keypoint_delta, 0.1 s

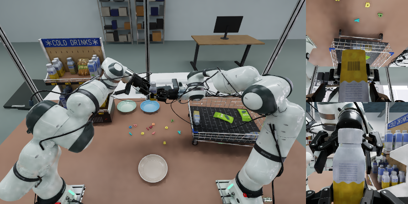R -9 584 836, -100 -1 -3, -3 1 100, 46. L 0 552 827, 80 60 0, 0 0 100, 80. Camera 996, 0 61 79, 100 0 0

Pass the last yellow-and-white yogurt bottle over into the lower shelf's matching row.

R500500500499500540501500460 L505501509500500499505498508
